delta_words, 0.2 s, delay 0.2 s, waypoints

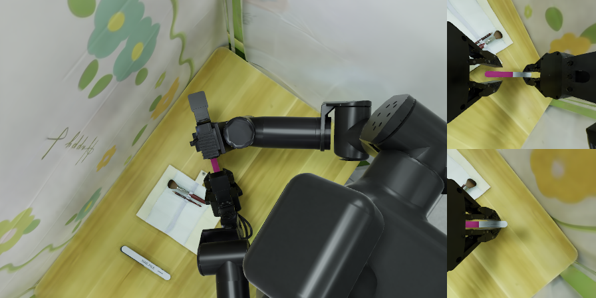R -37 1257 148, -3 99 10, 97 0 26, 19. L -7 1246 37, -15 81 57, 97 0 26, 39. Camera 1316, 1 100 9, 100 -1 0

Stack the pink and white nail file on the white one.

R tipaway 0 close 19 L down 12 away 2 tipaway 0 close 39
